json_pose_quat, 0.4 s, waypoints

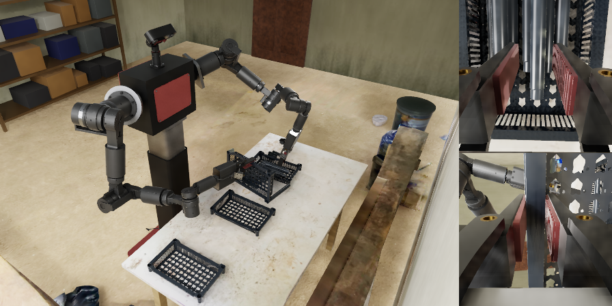R 439 7 253, 18 98 -12, -2 -12 -99, 15. L 446 312 73, -26 -2 -96, -6 100 -1, 30. Camera 1064 -1096 1165, -46 68 -56, 83 56 0
{"right": {"position": [0.439, 0.007, 0.253], "rotation": [0.662, -0.744, 0.068, -0.062], "gripper": 0.015}, "left": {"position": [0.446, 0.312, 0.073], "rotation": [0.134, 0.030, -0.991, 0.007], "gripper": 0.030}}

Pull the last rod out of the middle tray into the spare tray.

{"right": {"gripper": 0.000}, "left": {"position": [0.479, 0.275, 0.117], "rotation": [0.101, 0.180, -0.976, 0.063], "gripper": 0.044}}
